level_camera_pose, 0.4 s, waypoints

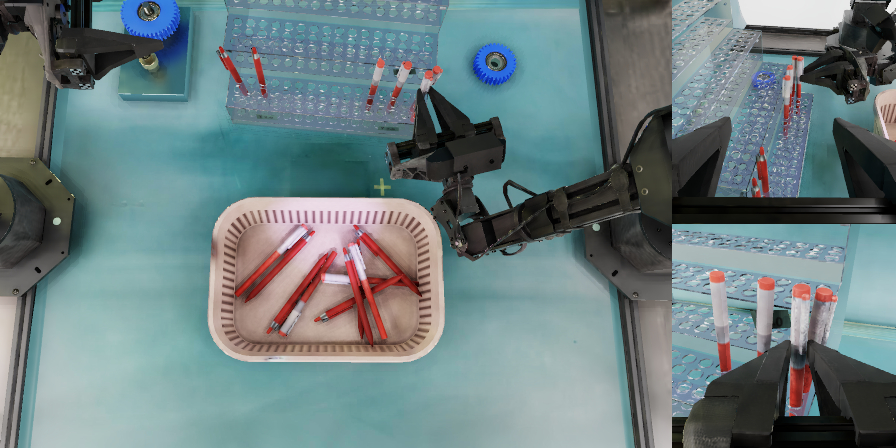R 137 682 326, -25 5 97, 97 -2 25, 9. L -187 524 342, 99 13 9, 9 -1 -100, 62. Camera 793, 2 98 21, 100 -2 0
R534670332475505597597498525009 L453631336599513509509499400062

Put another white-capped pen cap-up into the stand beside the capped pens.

R534670332475505597597498525024 L455632334599513511512495401064
